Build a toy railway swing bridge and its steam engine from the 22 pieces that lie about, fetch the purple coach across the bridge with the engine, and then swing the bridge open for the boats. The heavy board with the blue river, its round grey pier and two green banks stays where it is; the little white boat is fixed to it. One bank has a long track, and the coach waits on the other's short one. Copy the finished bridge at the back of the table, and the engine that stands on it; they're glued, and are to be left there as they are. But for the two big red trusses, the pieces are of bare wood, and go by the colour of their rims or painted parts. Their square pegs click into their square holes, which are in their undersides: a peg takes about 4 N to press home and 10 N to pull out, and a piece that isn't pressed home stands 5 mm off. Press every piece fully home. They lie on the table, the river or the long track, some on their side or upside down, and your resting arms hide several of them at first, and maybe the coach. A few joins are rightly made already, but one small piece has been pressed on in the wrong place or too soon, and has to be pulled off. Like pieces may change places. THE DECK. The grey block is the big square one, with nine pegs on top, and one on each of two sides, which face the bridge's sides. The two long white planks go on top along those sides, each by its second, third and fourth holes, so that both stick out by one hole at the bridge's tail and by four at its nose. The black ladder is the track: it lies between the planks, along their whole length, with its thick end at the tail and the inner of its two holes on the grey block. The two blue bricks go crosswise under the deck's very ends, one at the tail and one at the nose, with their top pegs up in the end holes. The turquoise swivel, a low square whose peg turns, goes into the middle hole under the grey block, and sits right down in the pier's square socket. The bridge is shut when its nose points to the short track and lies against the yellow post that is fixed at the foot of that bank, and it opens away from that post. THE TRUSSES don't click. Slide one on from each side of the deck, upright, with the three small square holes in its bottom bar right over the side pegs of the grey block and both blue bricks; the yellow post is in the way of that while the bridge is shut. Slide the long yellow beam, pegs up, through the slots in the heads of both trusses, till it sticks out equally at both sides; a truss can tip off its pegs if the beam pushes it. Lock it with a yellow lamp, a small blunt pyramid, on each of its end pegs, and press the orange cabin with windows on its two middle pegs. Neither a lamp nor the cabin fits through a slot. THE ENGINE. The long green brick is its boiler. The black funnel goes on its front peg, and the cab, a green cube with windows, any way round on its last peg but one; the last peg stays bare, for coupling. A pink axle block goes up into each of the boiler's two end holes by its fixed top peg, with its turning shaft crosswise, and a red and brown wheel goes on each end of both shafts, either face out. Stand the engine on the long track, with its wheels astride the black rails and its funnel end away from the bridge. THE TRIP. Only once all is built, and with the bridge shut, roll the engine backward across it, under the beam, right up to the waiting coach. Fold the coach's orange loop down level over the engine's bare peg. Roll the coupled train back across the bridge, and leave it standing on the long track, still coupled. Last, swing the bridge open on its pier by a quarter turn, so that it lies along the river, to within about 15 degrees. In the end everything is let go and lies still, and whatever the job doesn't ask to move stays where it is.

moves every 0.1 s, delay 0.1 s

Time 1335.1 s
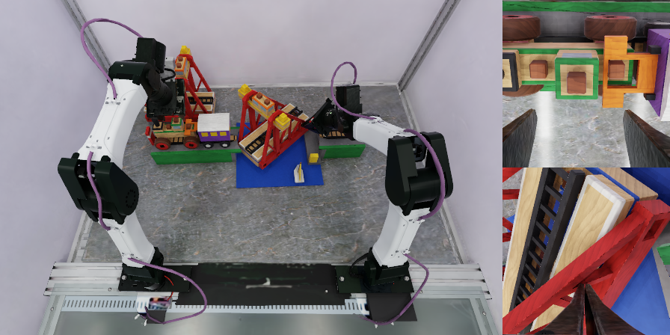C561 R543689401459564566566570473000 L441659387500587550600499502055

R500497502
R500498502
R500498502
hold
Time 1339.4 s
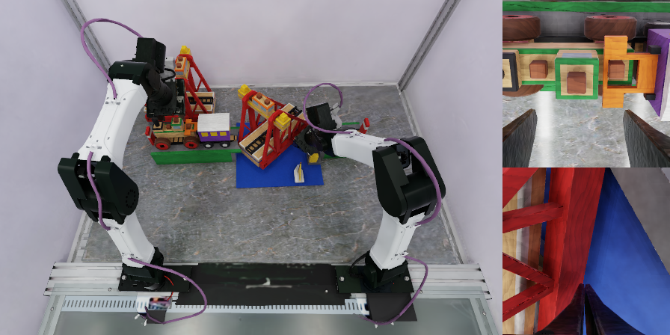C561 R536700389483576563566556450000 L441659387500587550600499502055

hold
hold
R499498501
R499498501
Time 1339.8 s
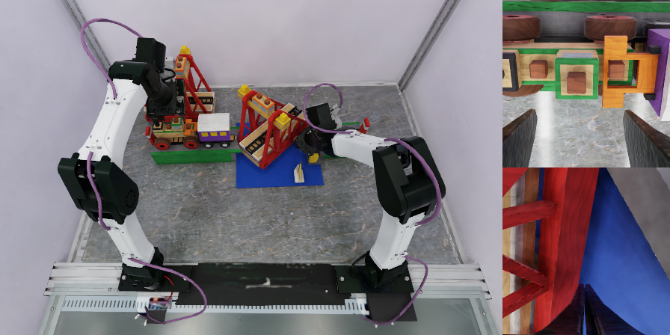C561 R536701388483577562566555450000 L441659387500587550600499502055

R499498501
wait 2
R497499501
R494499501
R493499502
R492501502501498500500
R494504502500497499500
R496506502500496499500
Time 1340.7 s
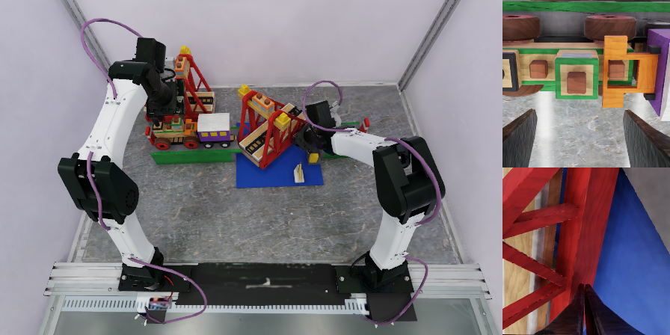C561 R535699390483575563566557450000 L441659387500587550600499502055

R496505504500494499500
R497503505500493499500
R496502507501490499500
R495502508501488499500
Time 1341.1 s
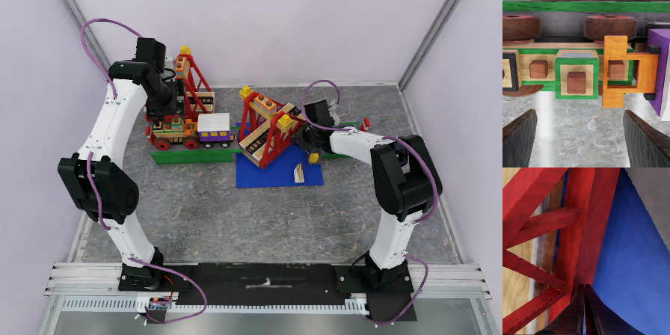C561 R534700391482576562568556452000 L441659387500587550600499502055

R495501509502486500500
R494501509502485500500
R494500509502484500500
R493500510502483500500
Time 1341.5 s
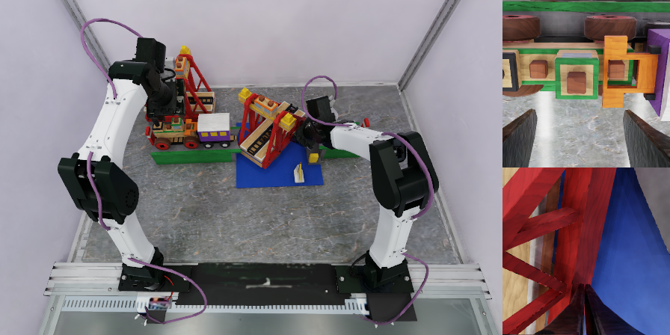C561 R534700394477576561572555458000 L441659387500587550600499502055

R493499510503482501500
R492500509503482501500
R492500508502482501500
R491500508502481501500
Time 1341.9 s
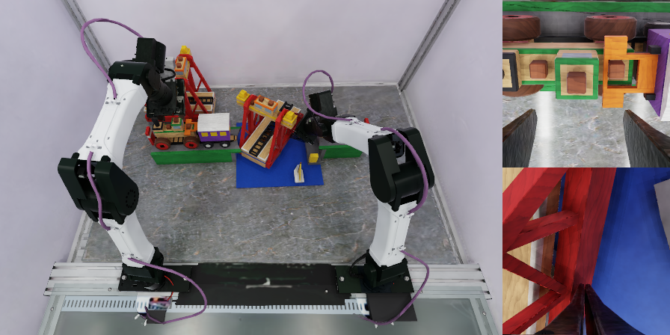C561 R534700397470575559577556468000 L441659387500587550600499502055

R490500508502481501500
R489500507501480502500
R489500506501480502500
R489501505501480502500
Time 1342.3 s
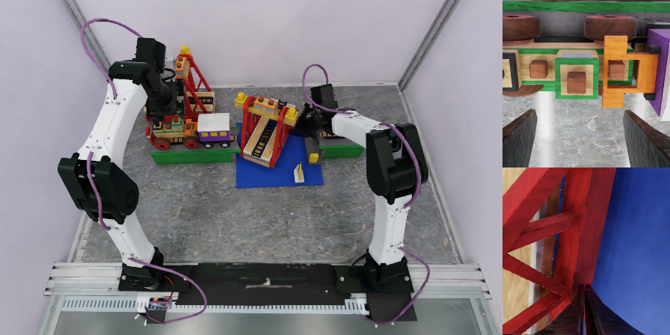C561 R533700401462575555580556479000 L441659387500587550600499502055

R488501503500479502500
R488502502500479502500
R487502502499479503500
R487502500499480503500
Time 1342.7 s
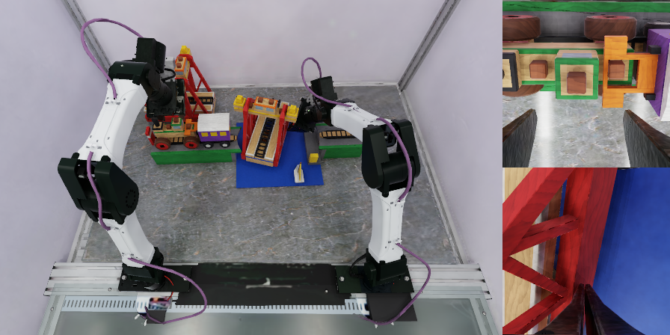C561 R531699404455574549582556491000 L441659387500587550600499502055

R489503497499484503500
R490503495499485503500
R491503495498485503500
R490503497498485503500
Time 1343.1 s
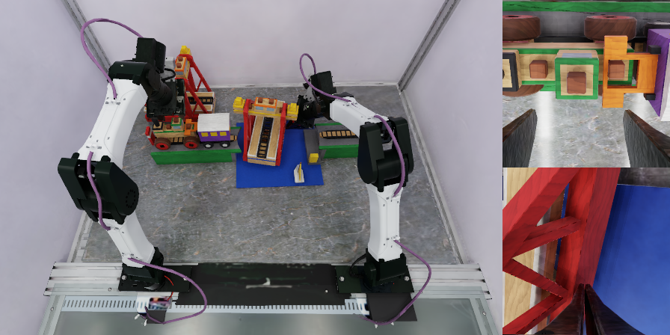C561 R529699406449574543582557500000 L441659387500587550600499502055

R489503497498485503500
R490503495498486503500
R490503495498486503500
R491503494498488503500
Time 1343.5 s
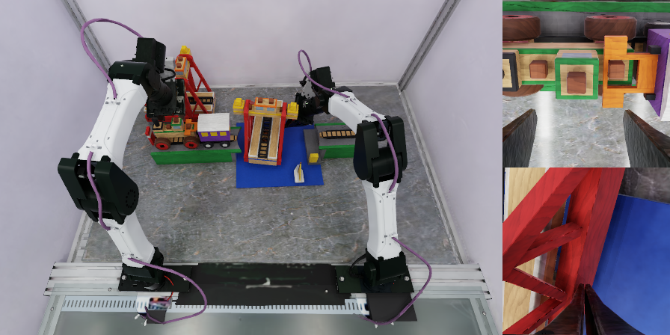C561 R529699408446575538582557506000 L441659387500587550600499502055

R492503493498491503500
R493502492498493504500
R493503492498494504500
R494502492499494504500
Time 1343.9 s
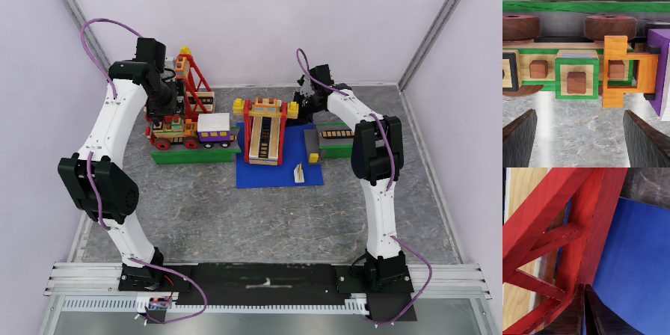C561 R528699408444575535582556510000 L441659387500587550600499502055

R494502493499494504500
R494503493498495503500
R494503494498496503500
R494502495498497502500
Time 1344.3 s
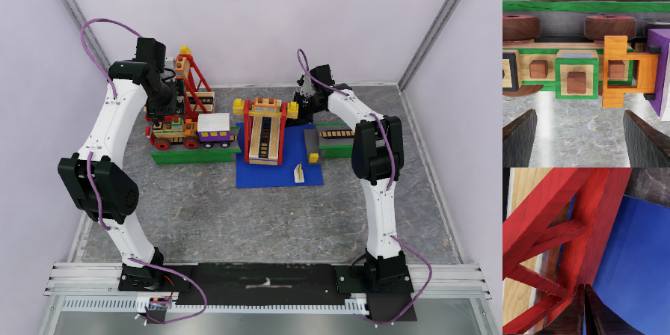C561 R528699408442574534581558512000 L441659387500587550600499502055

R495501496
R496499498
R497499499
R497499499
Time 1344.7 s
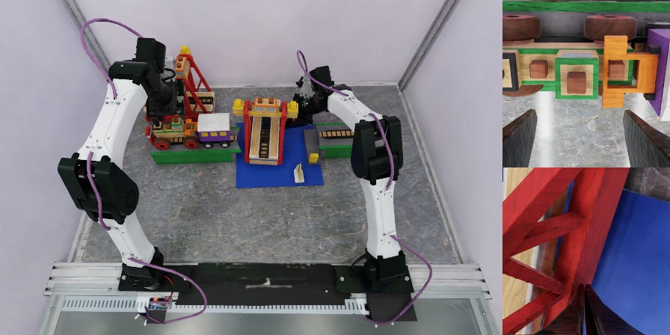C561 R527700407440574532580559513000 L441659387500587550600499502055

R497499499
R498499499
R498499499
R498499499
R498499499
R498499499
R498499499
R498499500
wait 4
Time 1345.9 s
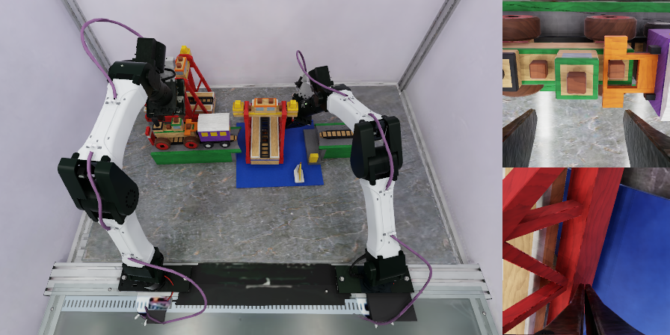C561 R526700406439573531579560514000 L441659387500587550600499502055

R502500501
R502500501
R502500501 L504504486503502499500
R502501501 L507509472505505499500
R502500501 L509510462506506499500
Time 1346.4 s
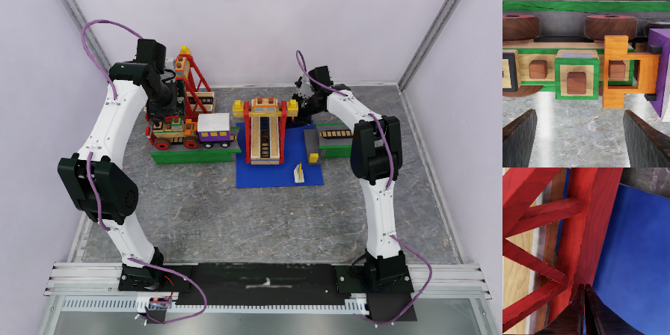C561 R526700406439573531579560514000 L441662385500587548600499501055

R502501501 L519504469514510498493
R502500501 L526504482520512496493
R502501501 L526508491519512496494
R502500501 L530513498519513496479
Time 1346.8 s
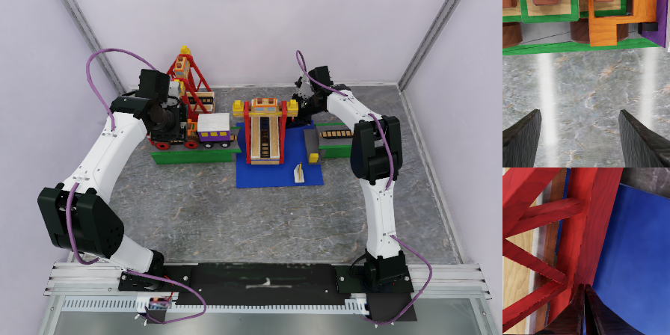C561 R526700406439573531579560514000 L445667371504584553600499494049

R502500501 L533514504521515495480
R502500501 L529511505519513495486
R502500501 L532510505520514494486
L534507508523514493486
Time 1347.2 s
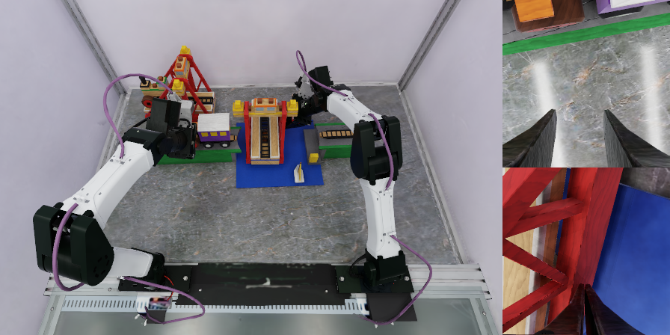C561 R526700406439573531579560514000 L452676367514578562598497482027

L531505507520512494490
L535507506520513494483
L537505510522514493484
L533504508520512494491
